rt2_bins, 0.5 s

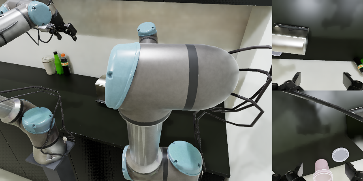R 415 -111 270, 39 -9 -91, 34 94 5, 87. L 371 367 448, 52 -1 -86, -1 100 -2, 88. Camera -422 -276 744, 79 27 -54, 31 -95 -1

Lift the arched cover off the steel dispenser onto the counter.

0 138 148 121 151 144 75 0 128 128 128 128 128 128 0
